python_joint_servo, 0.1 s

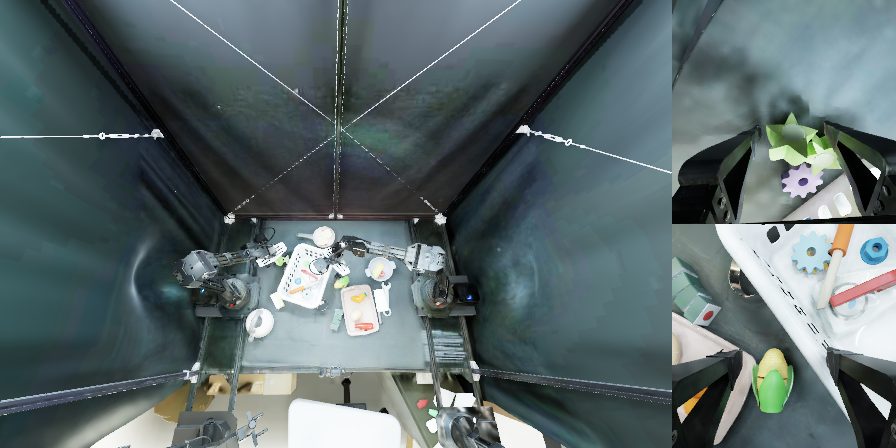R joints -20 22 -9 28 69 -61, 69 26 143, -37 27 -89, 80 58 -16, 59. L joints 42 -7 57 19 30 -99, 187 294 25, 23 -5 -97, 56 -81 18, 60. Camera -231 25 1269, 44 -2 -90, -1 -100 2
right.servo_j([-0.341, 0.392, -0.153, 0.488, 1.202, -1.062])
right.gripper.move(0.059)
left.servo_j([0.737, -0.124, 0.994, 0.323, 0.518, -1.733])
left.gripper.move(0.060)

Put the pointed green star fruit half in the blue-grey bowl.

right.servo_j([-0.430, 0.292, -0.004, 0.573, 1.204, -1.238])
left.servo_j([0.740, -0.127, 1.002, 0.324, 0.514, -1.738])
